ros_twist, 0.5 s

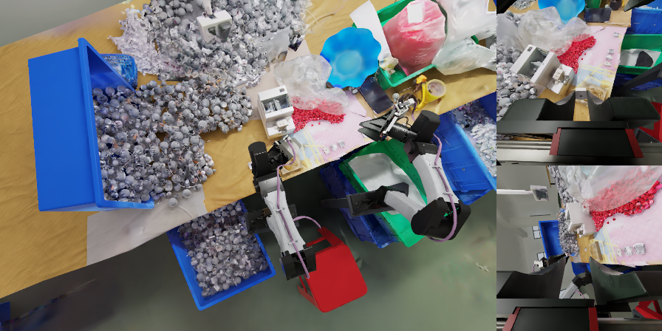R 294 -163 202, 67 66 -34, -18 -30 -94, 51. L 258 145 194, 53 -74 -42, -83 -56 -5, 24. Camera 67 323 1117, 16 -2 -99, -16 -99 0

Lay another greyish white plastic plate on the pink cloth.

right_twist: {linear: {x: 0.000, y: 0.106, z: 0.045}, angular: {x: 0.31, y: -0.35, z: 0.55}}
right_gripper: {position: 0.050}
left_twist: {linear: {x: 0.021, y: -0.121, z: 0.063}, angular: {x: -0.42, y: -0.36, z: -0.46}}
left_gripper: {position: 0.014}
